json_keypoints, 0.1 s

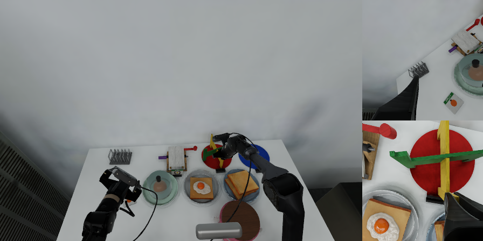R 466 -166 104, 31 8 -95, 23 -97 -1, 6. L 276 269 289, 88 -8 -47, -35 -78 -52, 98. Camera -101 59 959, 70 -2 -71, -5 -100 -2
{"right": {"points": [428.4, -176.1, 217.9, 463.0, -153.6, 104.5, 468.9, -178.6, 104.2]}, "left": {"points": [171.0, 277.9, 345.2, 256.1, 222.5, 258.4, 296.8, 314.5, 319.2]}}

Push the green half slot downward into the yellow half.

{"right": {"points": [430.3, -179.5, 215.2, 467.7, -160.7, 102.3, 472.2, -180.2, 102.3]}, "left": {"points": [178.9, 292.8, 351.6, 262.1, 235.6, 263.9, 295.6, 340.1, 306.7]}}
